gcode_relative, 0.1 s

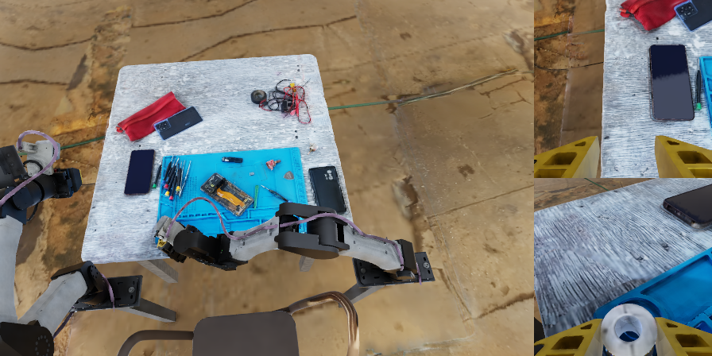R 141 230 33, 46 79 -40, 86 -50 1, 31. L 254 435 215, 69 0 -72, 0 -100 0, 35. Camera -168 -43 896, 48 -3 -88, -8 -100 -1

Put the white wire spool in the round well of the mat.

T1 G91 G1 X0.3 Y0.6 Z-0.2 A0.0 B0.0 C0.0 S25.3
T2 G91 G1 X0.0 Y0.0 Z0.0 A0.0 B0.0 C0.0 S35.3
